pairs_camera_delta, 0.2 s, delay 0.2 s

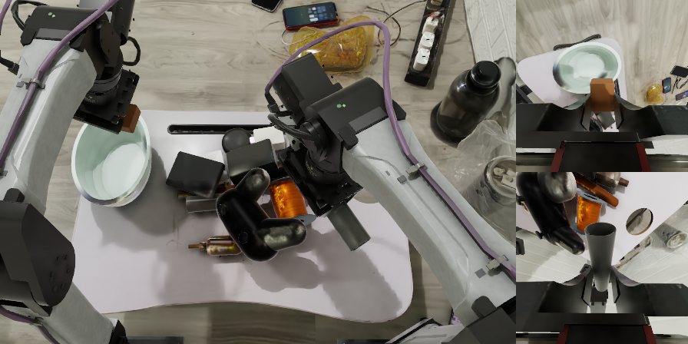R 107 43 706, 0 28 96, 85 -51 15, 34. L -225 -92 769, -34 18 92, 26 -93 27, 40. Camera 833, -5 -38 -92

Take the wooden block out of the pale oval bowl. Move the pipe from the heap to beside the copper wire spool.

R: position x=+61 y=+56 z=+40 rotation rx=-3.7 ry=+0.2 rz=-3.6 grip=-34 | L: position x=+102 y=-26 z=+51 rotation rx=-3.8 ry=+10.4 rz=+27.9 grip=-40
